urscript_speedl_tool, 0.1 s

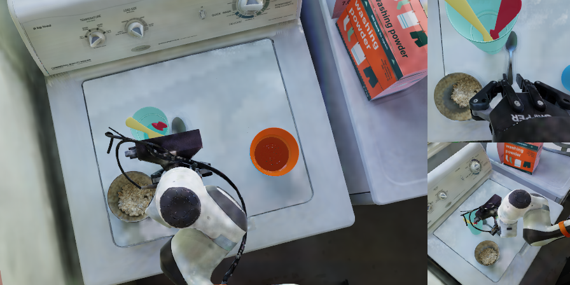R -77 1093 99, -6 96 28, 98 1 19, 31. Camera 1155, 0 99 14, 100 0 0

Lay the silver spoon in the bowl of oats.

speedl(in_tool([-0.002, 0.002, 0.033, -0.03, 0.01, 0.00]), a=5)
rq_move(164)
